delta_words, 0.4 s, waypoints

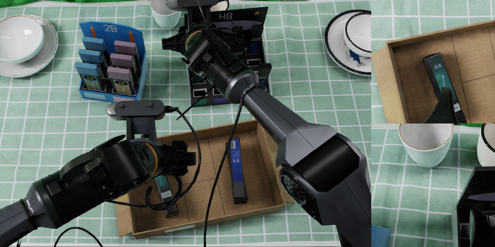R 15 726 513, -6 75 66, 100 0 10, 22. L -51 677 230, 16 92 36, 99 -15 -5, 61. Camera 851, -1 92 39, 100 1 0

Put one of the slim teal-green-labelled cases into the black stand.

R up 2 near 1 open 15 L right 0 tipaway 0 open 1
